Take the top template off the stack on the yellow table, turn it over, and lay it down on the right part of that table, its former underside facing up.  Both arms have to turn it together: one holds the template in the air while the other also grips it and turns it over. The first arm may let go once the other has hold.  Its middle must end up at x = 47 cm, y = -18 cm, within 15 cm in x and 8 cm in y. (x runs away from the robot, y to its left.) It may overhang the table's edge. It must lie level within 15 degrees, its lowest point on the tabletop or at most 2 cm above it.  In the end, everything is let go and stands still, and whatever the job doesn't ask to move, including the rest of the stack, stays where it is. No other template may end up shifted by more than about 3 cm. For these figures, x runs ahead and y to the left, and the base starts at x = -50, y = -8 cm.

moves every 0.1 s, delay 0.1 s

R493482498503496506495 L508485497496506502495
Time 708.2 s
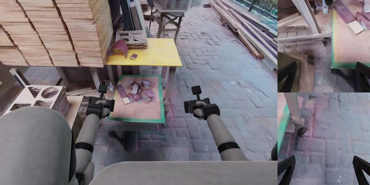C545 R583655385511567573598480503089e575600268 L448652386490565575598518498089e455599268

R485464496506491511495 L517468496493512503494
R484455494507489513492 L521457497493515504490
R485458492505490513495 L519456498493514504494
R483461490505490513492 L519458496492514504491
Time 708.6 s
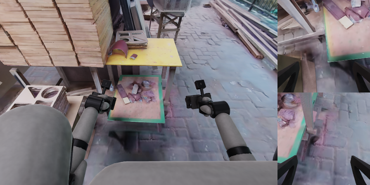C545 R577641384493562578599495513081e579600263 L454642383497572569596521481079e449596269

R482459492506489513494 L520458497492515504494
R482460492506489513491 L519456497492515505491
R482459491505489513495 L518456497493515505494
R482458492506489513492 L519456497493515504491
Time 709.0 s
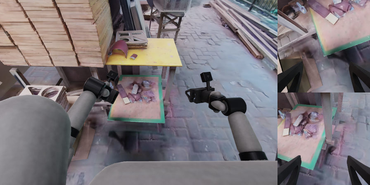C545 R570623382471551581595512527070e582600258 L462628380506581558589523460068e439587275

R482457492506489513495 L518457496492514504494
R482458492506489514492 L519455496492514505491
R481457492506489514495 L519454497493514505494
R482457493506490513491 L519454497493514504491
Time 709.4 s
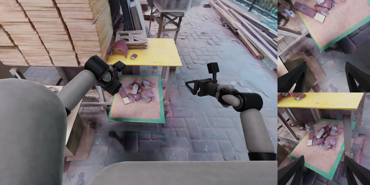C545 R563606379450536579586526543060e583600257 L470614377512588545577521440056e432571284

R481455493506490513494 L517455496492514504494
R481453494507489514492 L516456496492514505491
R481451495508489514495 L515455497493513505494
R481452494507490514492 L517454497493513505491e507430515
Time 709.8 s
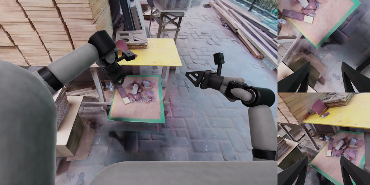C545 R556589376434519572573538557048e583600259 L479599374515594531562516423045e429550293

R481451494507490514495 L518454497493514504494e512430511
R489469496505493508500e501497508 L509466501497508503500
R497487499503497503500e504497502 L503480505
hold
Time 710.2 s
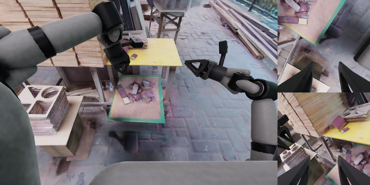C545 R550574374424503565560543567042e581600262 L483585373514596522549512414037e432529296

L501503499
hold
hold
hold
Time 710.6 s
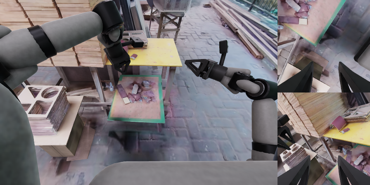C545 R550574374424503565560543568042e582599262 L484585373514597522549512414037e432529297

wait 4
B504497501
B508494502
B512492502
B515489501
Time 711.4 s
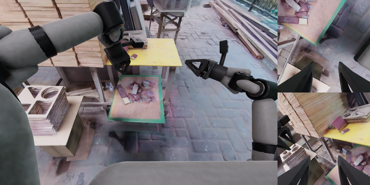C545 R550574374424503565560543568042e582599262 L484585373514597522549512414037e432529297

B516489502
B517488503
B517488503
B517488503
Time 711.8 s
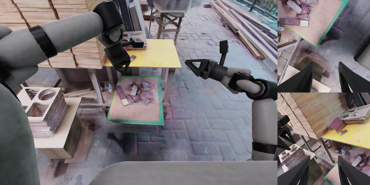C545 R550574374424503565560543568042e582599262 L484585373514597522549512414037e432529297

B516488502
B516488502
B516489502
B516489503
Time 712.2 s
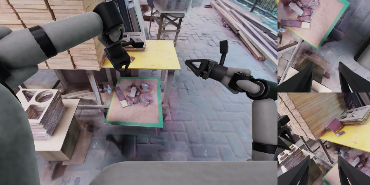C545 R550574374424503565560543568042e582599262 L484585373514597522549512414037e432529297

B517489503
B517488503
B517488502
B516488502
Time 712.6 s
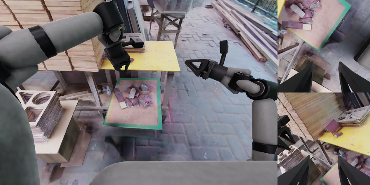C545 R550574374424503565560543568042e582599262 L484585373514597522549512414037e432529297

B516488502
B516488502
B516488503
B517488503
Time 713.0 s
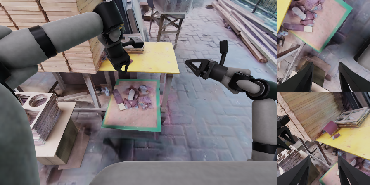C545 R550574374424503565560543568042e582599262 L484585373514597522549512414037e432529297

B517488503
B517488503
B516488502
B516489502
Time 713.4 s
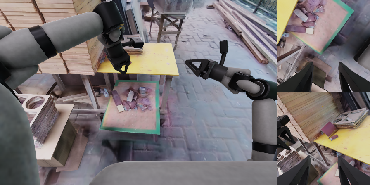C545 R550574374424503565560543568042e582599262 L484585373514597522549512414037e432529297

B516489502
B516489502
B517488503
B517488503
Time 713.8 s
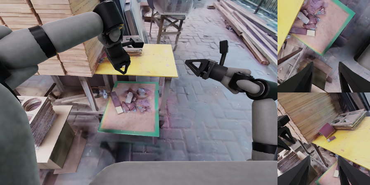C545 R550574374424503565560543568042e582599262 L484585373514597522549512414037e432529297

B517488503
B516488502
B516488502
B516488502
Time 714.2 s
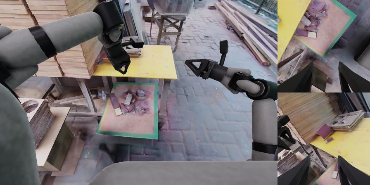C545 R550574374424503565560543568042e582599262 L484585373514597522549512414037e432529297

B516488503
B517488503
B517489503
B517489502
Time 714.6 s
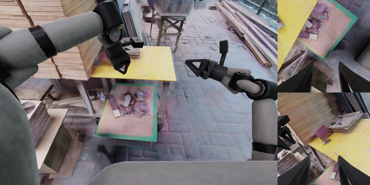C545 R550574374424503565560543568042e582599262 L484585373514597522549512414037e432529297

B516489502
B516488502
B516488503
B516488503
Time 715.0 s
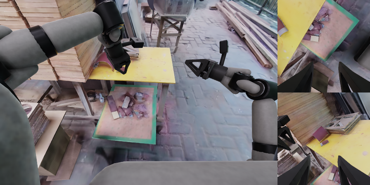C545 R550574374424503565560543568042e582599262 L484585373514597522549512414037e432529297

B516488503
B516488502
B517488502
B517488502
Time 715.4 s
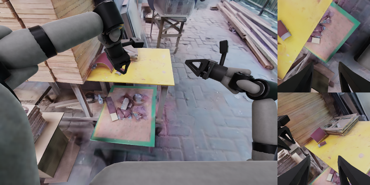C545 R550574374424503565560543568042e582599262 L484585373514597522549512414037e432529297

B517488503
B516488503
B516488503
B516489503
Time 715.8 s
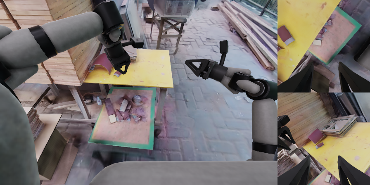C545 R550574374424503565560543568042e582599262 L484585373514597522549512414037e432529297

B516489502
B517489502
B516488502
B517488503
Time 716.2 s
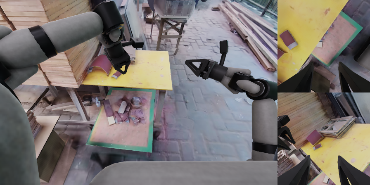C545 R550574374424503565560543568042e582599262 L484585373514597522549512414037e432529297

B516488503
B516488503
B516488503
B516488502
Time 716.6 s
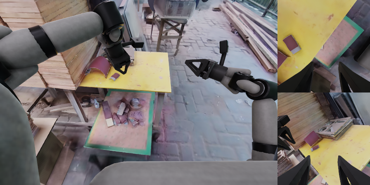C545 R550574374424503565560543568042e582599262 L484585373514597522549512414037e432529297

B517488502
B517488502
B517488502
B516488503
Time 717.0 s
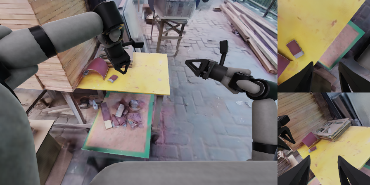C545 R550574374424503565560543568042e582599262 L484585373514597522549512414037e432529297

B516489503
B516489503
B516489503
B517488502
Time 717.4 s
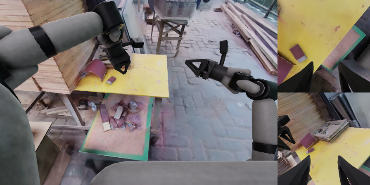C545 R550574374424503565560543568042e582599262 L484585373514597522549512414037e432529297

B517488502
B517488502
B516488503
B516488503
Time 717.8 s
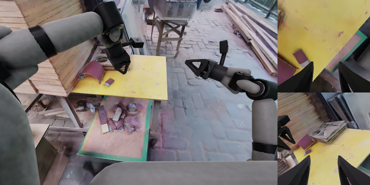C545 R550574374424503565560543568042e582599262 L484585373514597522549512414037e432529297

B516488502
B516488502
B516488502
B516488503
